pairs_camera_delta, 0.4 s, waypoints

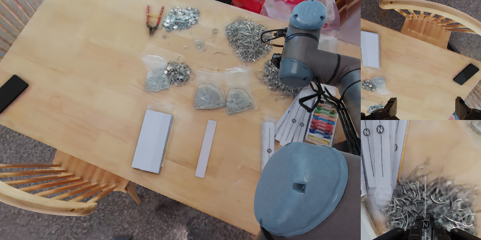R 381 -167 856, 26 26 93, -86 -37 35, 13. L -407 14 429, 7 -18 98, -100 -3 7, 87. Camera 814, -3 -31 -95

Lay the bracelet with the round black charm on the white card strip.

R: position x=-123 y=+59 z=-33 rotation rx=+1.3 ry=-4.9 rz=-2.6 grip=-13
